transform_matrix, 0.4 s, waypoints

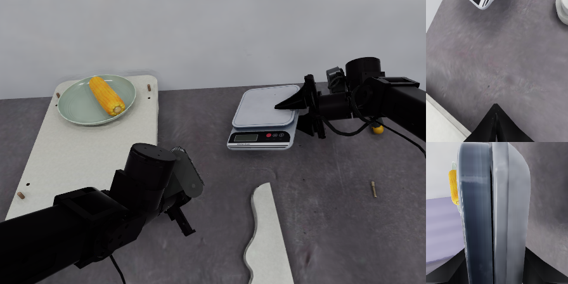R 555 -177 143, 32 85 -41, -17 -38 -91, 39. L 395 56 124, 69 -31 -65, -71 -46 -53, 0. Camera 67 12 605, 66 -4 -75, -6 -100 0
right matrix: 0.932 -0.166 0.321 0.555 -0.361 -0.376 0.854 -0.177 -0.021 -0.912 -0.410 0.143; gripper: 0.039
left matrix: 0.135 -0.711 0.690 0.395 -0.829 -0.463 -0.314 0.056 0.542 -0.530 -0.652 0.124; gripper: 0.000

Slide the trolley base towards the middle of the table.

right matrix: 0.951 -0.153 0.268 0.542 -0.307 -0.394 0.866 -0.153 -0.027 -0.906 -0.422 0.165; gripper: 0.000
left matrix: 0.050 -0.688 0.724 0.358 -0.892 -0.357 -0.278 0.094 0.450 -0.632 -0.631 0.136; gripper: 0.015
